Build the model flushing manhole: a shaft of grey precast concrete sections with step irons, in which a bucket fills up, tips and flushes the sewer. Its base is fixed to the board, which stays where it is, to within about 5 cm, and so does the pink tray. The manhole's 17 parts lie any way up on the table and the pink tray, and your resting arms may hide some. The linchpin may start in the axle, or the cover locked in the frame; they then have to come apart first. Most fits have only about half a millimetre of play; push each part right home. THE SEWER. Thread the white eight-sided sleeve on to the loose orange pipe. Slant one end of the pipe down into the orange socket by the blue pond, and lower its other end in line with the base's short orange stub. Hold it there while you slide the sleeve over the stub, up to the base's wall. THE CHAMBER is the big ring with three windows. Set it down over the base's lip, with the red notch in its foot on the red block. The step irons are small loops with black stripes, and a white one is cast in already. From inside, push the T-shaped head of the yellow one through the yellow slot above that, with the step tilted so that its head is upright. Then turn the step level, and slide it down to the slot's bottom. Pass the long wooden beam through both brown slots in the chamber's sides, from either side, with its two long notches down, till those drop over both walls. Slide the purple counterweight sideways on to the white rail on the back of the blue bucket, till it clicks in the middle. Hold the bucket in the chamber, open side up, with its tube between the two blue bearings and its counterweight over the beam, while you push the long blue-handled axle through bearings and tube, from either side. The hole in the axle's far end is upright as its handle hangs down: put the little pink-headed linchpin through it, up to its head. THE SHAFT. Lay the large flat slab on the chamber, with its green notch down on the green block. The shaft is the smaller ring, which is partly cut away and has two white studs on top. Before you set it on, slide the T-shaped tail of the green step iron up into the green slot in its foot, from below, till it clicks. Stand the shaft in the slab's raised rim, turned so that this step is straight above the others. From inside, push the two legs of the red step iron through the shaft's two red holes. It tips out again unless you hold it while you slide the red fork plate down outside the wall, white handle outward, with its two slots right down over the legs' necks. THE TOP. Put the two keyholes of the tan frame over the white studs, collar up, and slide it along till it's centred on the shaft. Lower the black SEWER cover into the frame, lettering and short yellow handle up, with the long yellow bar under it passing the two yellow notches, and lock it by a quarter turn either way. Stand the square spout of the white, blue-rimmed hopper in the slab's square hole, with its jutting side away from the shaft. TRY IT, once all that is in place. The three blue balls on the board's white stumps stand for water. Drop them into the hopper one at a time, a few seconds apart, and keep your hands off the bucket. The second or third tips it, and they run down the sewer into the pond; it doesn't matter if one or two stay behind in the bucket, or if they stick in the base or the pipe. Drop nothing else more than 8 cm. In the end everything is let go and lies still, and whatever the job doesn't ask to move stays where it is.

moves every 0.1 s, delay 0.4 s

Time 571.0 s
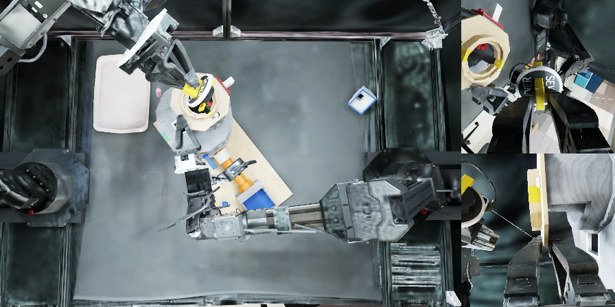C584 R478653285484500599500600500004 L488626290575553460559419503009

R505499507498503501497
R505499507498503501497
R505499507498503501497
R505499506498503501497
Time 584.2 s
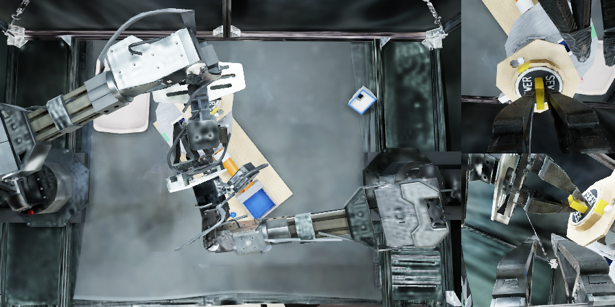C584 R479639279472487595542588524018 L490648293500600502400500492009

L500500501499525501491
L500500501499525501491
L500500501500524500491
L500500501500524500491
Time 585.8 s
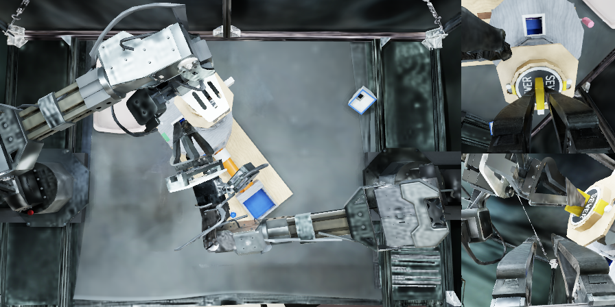C584 R479639279472487595542588524018 L490648293502600501439500580009

L500500501500500500516
L499501501500500500512
hold
hold
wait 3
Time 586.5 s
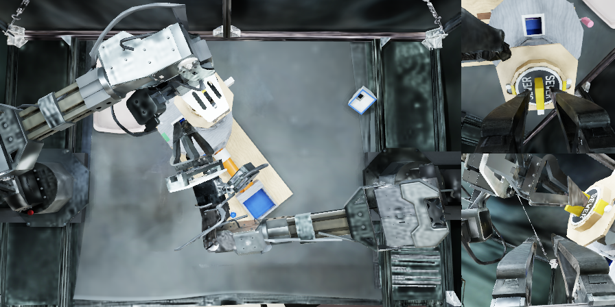C584 R479639279472487595542588524018 L490649293502600501440500580023

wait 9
L500497500
L500496500
L501486500
L501477501
L496469499501492495500
L490465497503484490500
R505499503499498498500 L480461494504473483500
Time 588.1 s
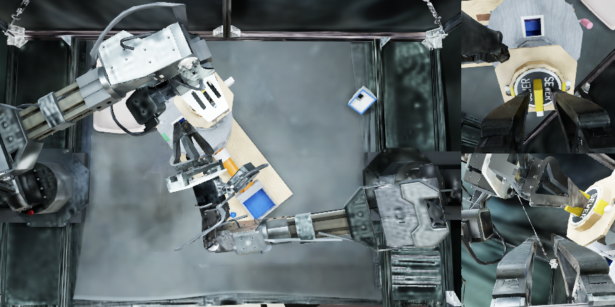C584 R479639279472487595542588524018 L489646293502600501439500580023

R511495507498495498500 L472463491503467478500
R523493515495490497500 L465470489501465476500
R532492523493487497500 L463477487499466475500
R542496533490485498500 L462485486497466474500
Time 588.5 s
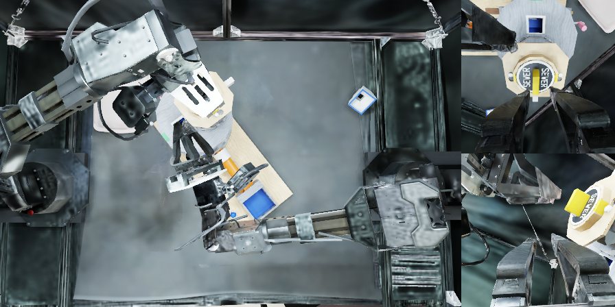C584 R480640279471488595542587524018 L485635292511599505426505568023

R547502538488483499500 L462492485495467473500
R553513542484482500507 L463500485492469473500
R557522542481481500507 L464506485491472473500
R560533535478481499500 L473510489491478478500
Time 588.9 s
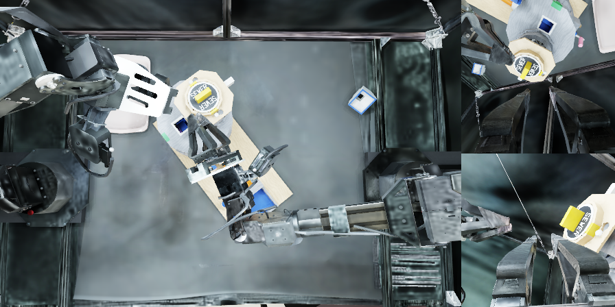C584 R492636287455498589540589522018 L469624286541590517410536525023

R562542529476481498500 L481511492492484483500
R560550518474484495500 L493511497495491492500
R559556510473485491500 L501509500497496498500
R558560502472489487500 L506508502498498501500
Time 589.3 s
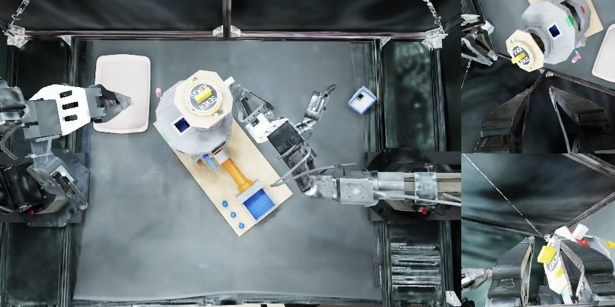C584 R509640300438514577534593510024 L457623281559576526422562495023

R553558499475491485500 L507507502
R537544497481495487500 L507507501
R542546496479498483500 L507506501
R553553495478497476500 L506506501
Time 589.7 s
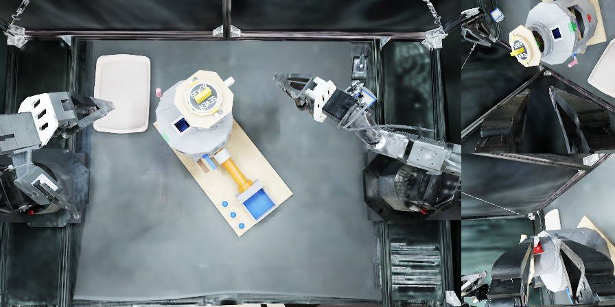C584 R531655305427540556540591487024 L453624280563572528428568487023

R567555499476500471500 L504504500
R572552499474503470500 L503502500
R574543498474505469500
R574534500475505469500
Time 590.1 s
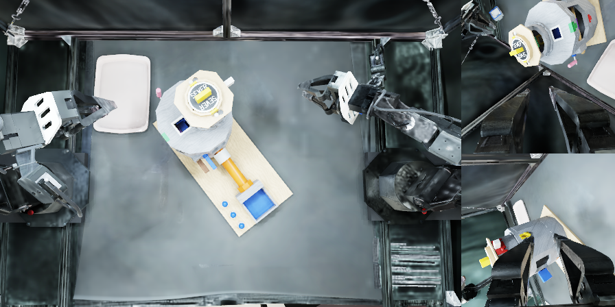C584 R547669303434564539556577468024 L454625281563573528428568486023

R574528501477506469500
R573525502478507470500
R558522502483506476500
R543521502487505482500
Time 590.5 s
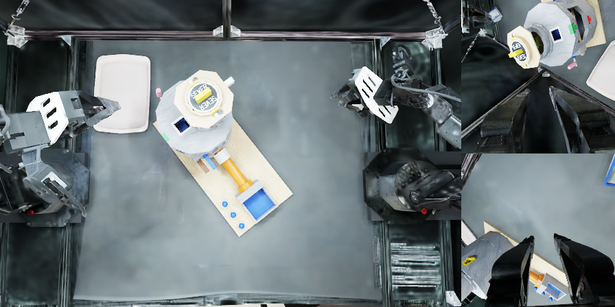C584 R574683302464592518576540449024 L455626281562573528428567485023

R522514502492503491500
R509508502495502496500
R502505502497502499500
R500504502497502500500
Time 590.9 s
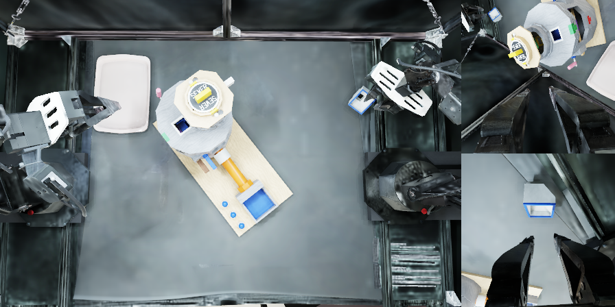C584 R597691302496600500580503440024 L455626281562573528428567485023

R499504502497502500500
R499504501497502500500
R499503501
R499502501
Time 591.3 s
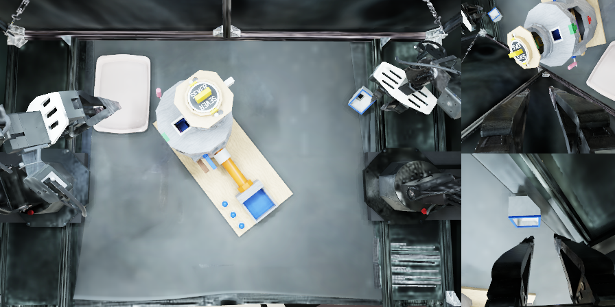C584 R598691302498600499580501440024 L455626281562573528428567485023

hold
hold
hold
hold
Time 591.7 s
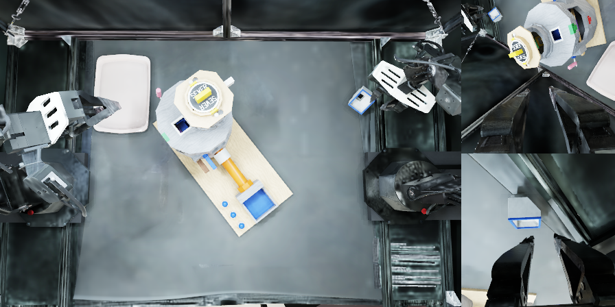C584 R598692302498600497579499439024 L455626281562573528428567485024

R499506499
R499512499
R499517499
R500518496
R500517495
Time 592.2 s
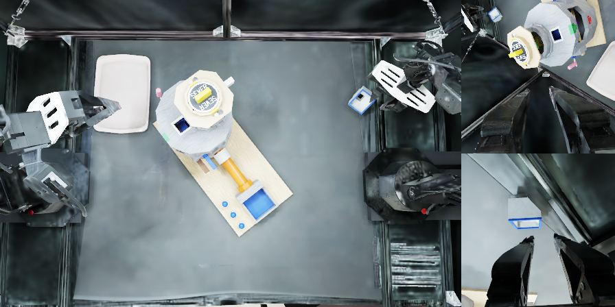C584 R598693303498600497579500438024 L455626281562573528428567485024

R500514494
R500510494
R500510494
R500511493
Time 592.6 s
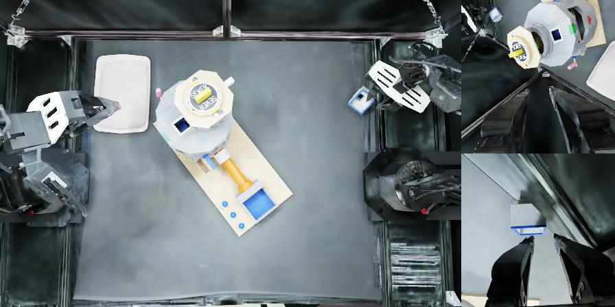C584 R598697304498600498578500438024 L455626281562573528428567485024

R500512493
R500512493
R500509493
R500506493
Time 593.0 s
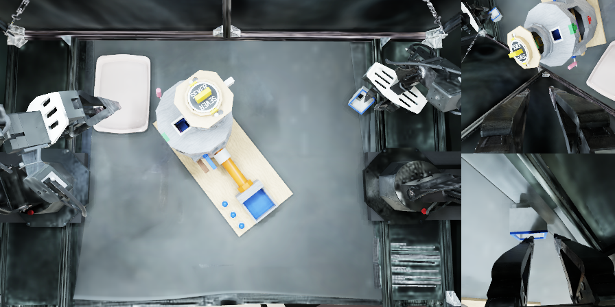C584 R598700304498600498578500438024 L455626281562573528428567485024

R500504493
R500504493
R500504493
R500503493
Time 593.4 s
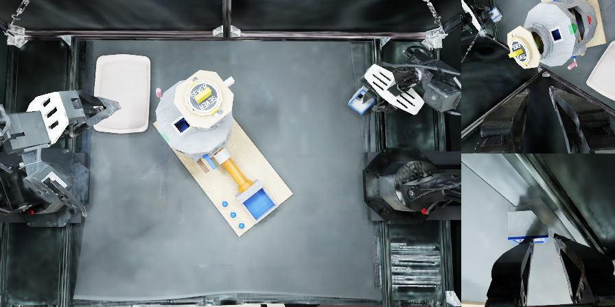C584 R598702304498600498578501437024 L455626281562573528428567485024

R501502495
R501501497
hold
hold
hold
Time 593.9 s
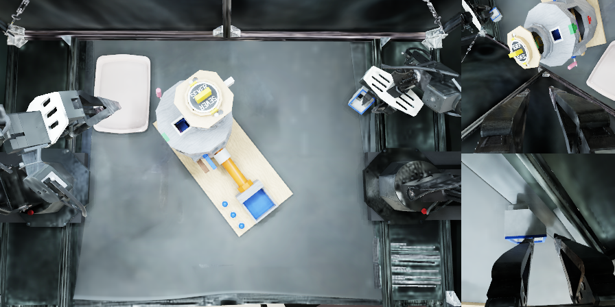C584 R598702303498600497578500438024 L455626281562573528428567485024

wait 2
R499500501500499499475
R500500501500499499475
R500500500500499500488
hold
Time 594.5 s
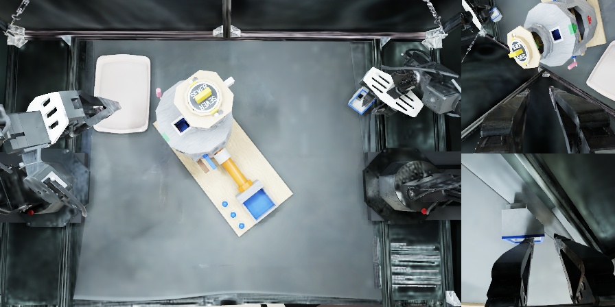C584 R598703302498600496578499438024 L455626281562573528428567485024

hold
hold
hold
hold
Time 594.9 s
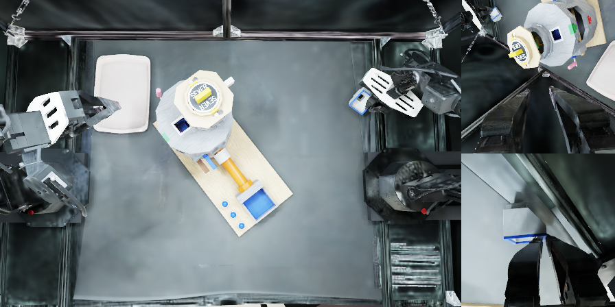C584 R598703302499600496579499439003 L455626281562573528428567485024

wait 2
R499496501 L502512502493496500500
R499492501501499500498 L504525504486492501500
R490479499501491502498 L504543508475483501500
R480466497503483504498 L504556511468477501500
R466467492504471506498 L502560512464472500500
R456472489504462508498 L500560512463470499500
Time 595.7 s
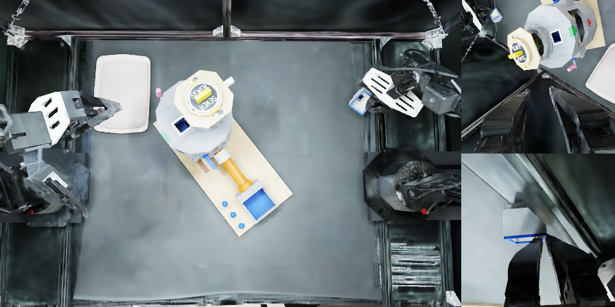C584 R598701301499600495580498440003 L456630281561576523429565474024

R453477487505458507498 L497555511464469498500
R454479487506457507498 L496550510465468498500
R455479488507457506498 L496538507472474498500
R456480489508457505498 L496528505479480498500
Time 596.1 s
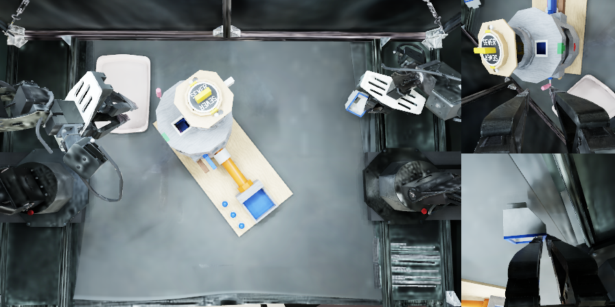C584 R589693298494600496595504468003 L457648284556582510442548434024

R455478490509457504498 L498515503488489498500
R455478490510457503498 L498507501495494499500
R456479490511457502498 L499503500498498500500
R456479490512457502498 L499501499
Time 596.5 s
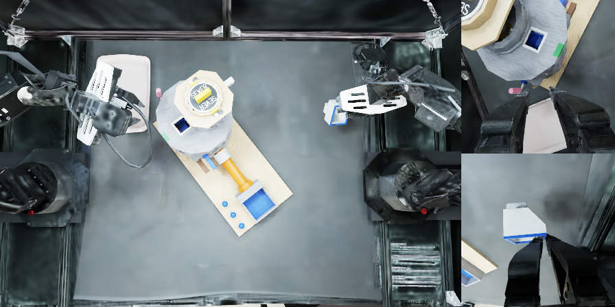C584 R574688292490599497597511523003 L456662288556583500470520407024

R455479490513458501498
R453478490514458501498
R452478488514458500498
R451476487515458501498
